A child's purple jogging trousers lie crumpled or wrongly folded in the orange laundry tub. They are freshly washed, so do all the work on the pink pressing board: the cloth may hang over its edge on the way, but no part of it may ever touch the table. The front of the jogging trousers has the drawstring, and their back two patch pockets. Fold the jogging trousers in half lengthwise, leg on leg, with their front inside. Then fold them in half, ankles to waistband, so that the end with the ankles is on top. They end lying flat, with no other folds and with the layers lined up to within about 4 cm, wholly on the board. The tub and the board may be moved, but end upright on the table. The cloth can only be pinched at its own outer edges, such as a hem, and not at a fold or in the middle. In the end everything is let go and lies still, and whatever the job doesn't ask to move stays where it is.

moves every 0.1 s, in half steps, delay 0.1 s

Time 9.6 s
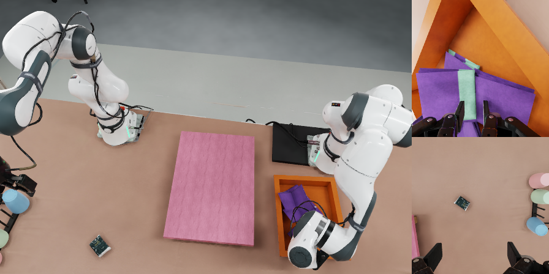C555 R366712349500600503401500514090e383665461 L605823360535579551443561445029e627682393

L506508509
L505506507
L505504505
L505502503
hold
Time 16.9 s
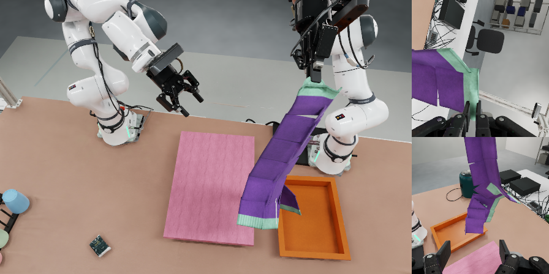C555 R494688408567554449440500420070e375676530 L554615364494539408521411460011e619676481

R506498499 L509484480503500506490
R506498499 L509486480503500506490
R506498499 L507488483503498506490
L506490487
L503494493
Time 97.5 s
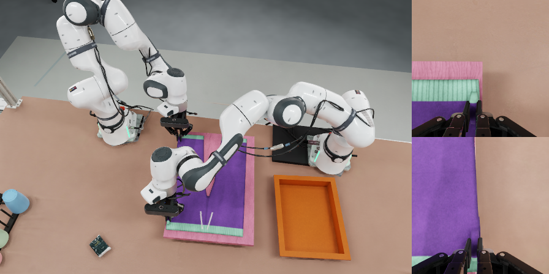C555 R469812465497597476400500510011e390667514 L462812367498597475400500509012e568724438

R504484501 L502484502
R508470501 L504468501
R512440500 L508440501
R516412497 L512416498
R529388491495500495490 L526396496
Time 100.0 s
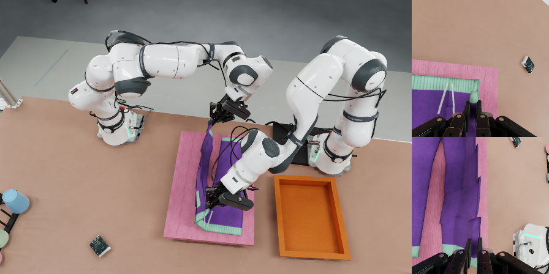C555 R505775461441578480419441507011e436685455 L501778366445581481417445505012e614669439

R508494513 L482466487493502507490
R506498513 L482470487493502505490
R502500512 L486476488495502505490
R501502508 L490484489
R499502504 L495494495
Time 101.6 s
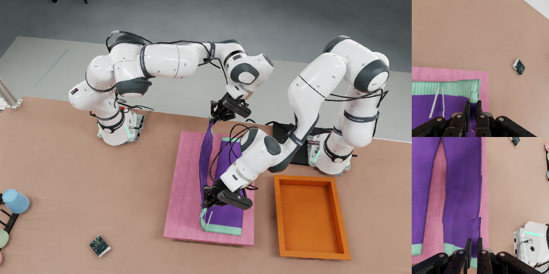C555 R506774462442579480419442509011e437686455 L499773364442578479419442508012e615668438

L500504500
L500504500
R516504499501500506490 L516506497501500504490
R530506499502500512490 L532508497502500510490
R562512496503500522490 L550510494503500516490
R562516494501498518490 L554506497501502518490
R580524493502496524490 L563498500501502522490
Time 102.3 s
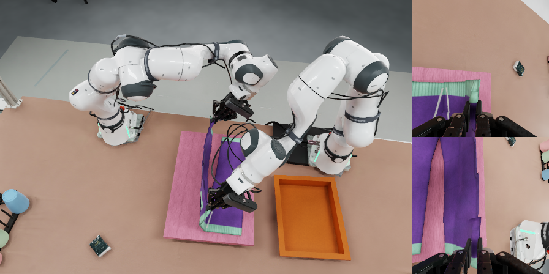C555 R509774462437576481422438509011e442691455 L503777363439576478421438507012e615668437

R566524494503496520490 L553486504501502522490
R579528489502496512490 L565494504503504518490
R595536489502496502490 L576504504505504515490
R605544485501494492490 L586520505504506514490
R609550487500494486490 L592530504504506512490
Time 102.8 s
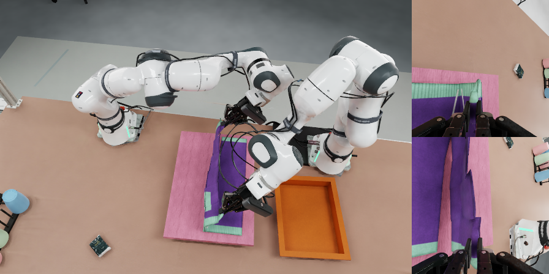C555 R521780462431570482428431509011e457709462 L515782362433571477426433507012e620666434

R601560488499496478490 L585540503504504510490
R593566489498496472490 L577548502504504510490
R579566487498494472490 L561548502504504510490
R566560483494494475490 L547548503504504510490
R550544484493494481490 L532538499503502508490
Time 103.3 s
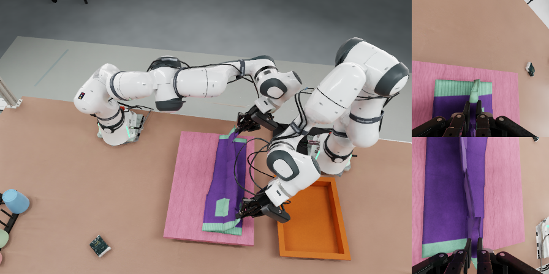C555 R536793462440579484420441509011e464721468 L531793362432570479427432507012e624665431

R538536486491494483490 L520532497501502506490
R524522488492492489490 L507518495
R517510489491492491490 L499506494
R510500488491492495490 L495498493
R508496489491492495490 L492492491501500506490
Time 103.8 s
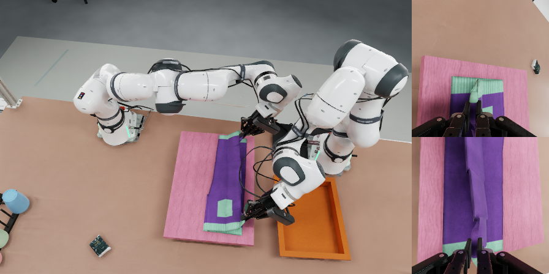C555 R541800461445582485416446509011e464723467 L536799362432570480428431507012e623666430

R508494489491492495490 L492492491501500506490
R508494489491492495490 L492492491501500506490
R505494491491494497490 L494492491
R501490494494494499490 L497494494
R499490494496496499490 L497496496
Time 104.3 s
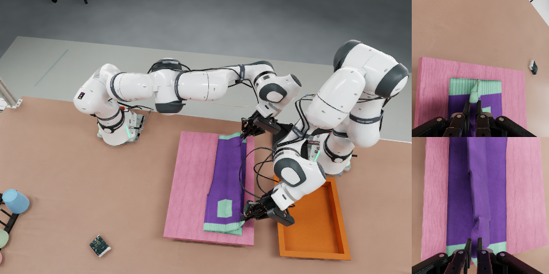C555 R542800460447583482415448509011e464723467 L535799362430569480429430507012e623666430

R499490494
R499494494
R499498496
hold
R500506502
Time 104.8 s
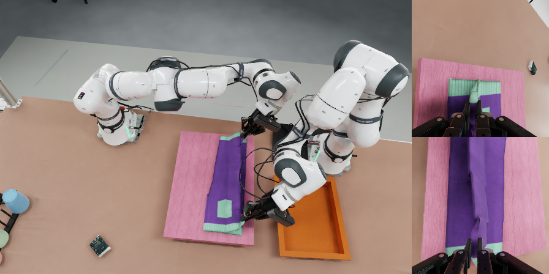C555 R542798459448583479415448508011e463721467 L535798361430568480430429507012e623666430

R501506504
R501504504
R501502504
R501502504
R501502504
R501502504
R501502504
R501502504502500500534 L500500502500500500540
R501502504502500500534 L500500502500500500540
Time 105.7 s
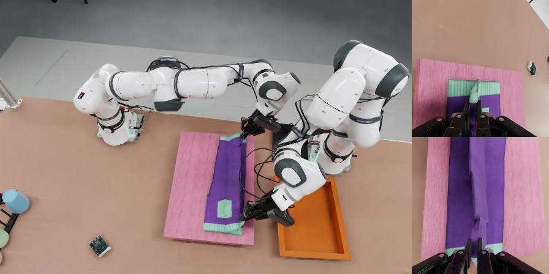C555 R542799459448583479415448508011e463721466 L535798361430568480430429507012e623666430

R501502504502500502534 L500500502500500500540
R499502504502502502522 L500500502500500500537
R499502504502502502509 L500500502500500500525
L500500502500500500513
hold
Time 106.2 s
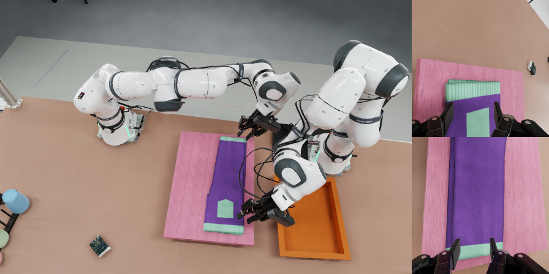C555 R542799459448583479415448508045e463721466 L535798361430568480430429507059e623666430

hold
hold
hold
hold
hold
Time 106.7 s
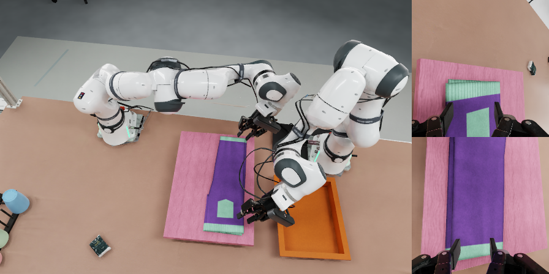C555 R542799459447583480415448509045e464721466 L535798361430568480430429507059e623666430

R503498504
R503498504
hold
R512494500501498494500 L510496500
R520486497504498487500 L520492501
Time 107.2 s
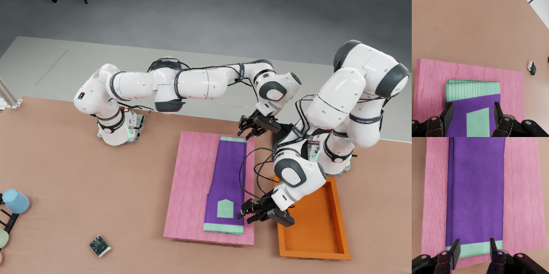C555 R542799460447583480415448509045e464721467 L535798361430568480430429507059e624666430

R539472492510498474500 L540482500
R552456486512498462500 L559472501
R520440458511498458500 L558458535495518493500
R489444457507498468500 L546458537495518495500
R444440438503500469500 L533450570492530491500
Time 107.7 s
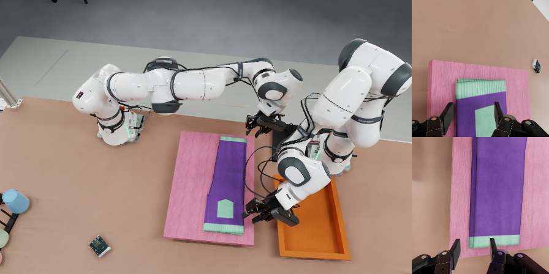C555 R553794459464592488407464505045e459716461 L540797362432571481427432511059e628665430

R396444419499500468500 L516452611489544483500
R361446403496502464500 L503452645486558474500
R322448389495504466500 L493452669483566470500
R299454380491504469500e246300510 L490450678481570469500
R295466385489502471500e264318570 L495454681479572467500e605496564
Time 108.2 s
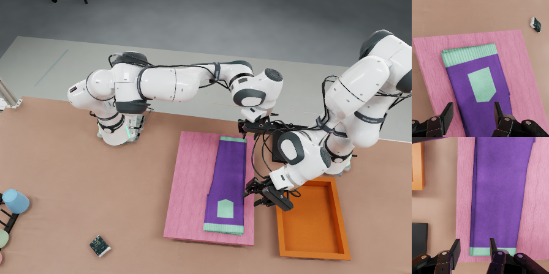C555 R545779444489599497401489504045e434693443 L540790381439579495426445540059e643662434

R328492414485502484500 L504466637484554474500e582498558
R347500427484502488500 L511468642481558471500e573500573
R376512445485502492500 L518480600486540478500
R390510445488502490500 L519488604486542476500
R393514436489504492500 L520498564491528483500
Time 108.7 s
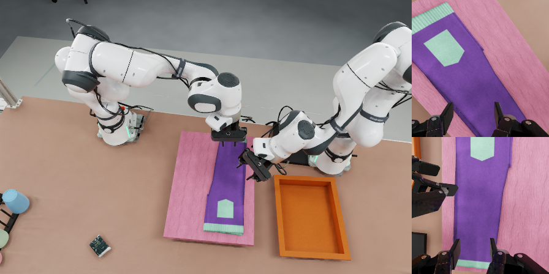C555 R523770430506600498400506505045e403672449 L537784407452588506439463570059e653661442

R375514417492506487500 L514502589490538477500
R396522432492504491500 L514504561493526483500
R384520419496502486500 L507514592490534477500
R375514417501500482500 L498522616486542474500
R360510409504498475500 L492536643483550468500
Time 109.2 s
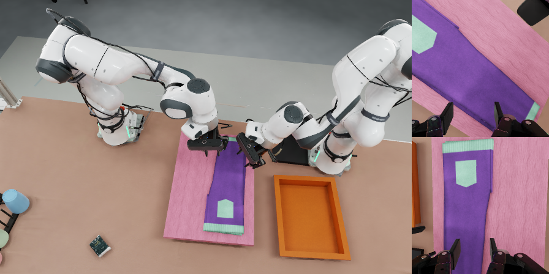C555 R506767414513599492401514508045e384669453 L538785423464593509455474585059e655661447

R351506406507498470500 L487546658482556466500
R350504411509496466500 L481558661482556464500
R354502420509496466500 L475566662484556462500
R372504435505496469500 L473566648486552464500
R390506445504496473500 L473562634489546467500
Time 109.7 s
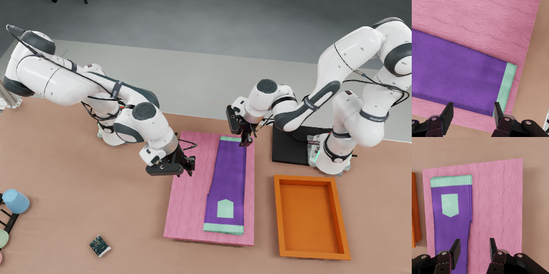C555 R479764390529596494405529510045e354679448 L537791453484599504488494599059e647662450

R417514465501496480500 L476552605492536473500
R438518478502494486500 L480544580492526477500
R465524499499494494500e468520513 L487530545495514483500
R484528515e490502512 L491518520498504488500
R495530521499496504500 L494510503499500492500
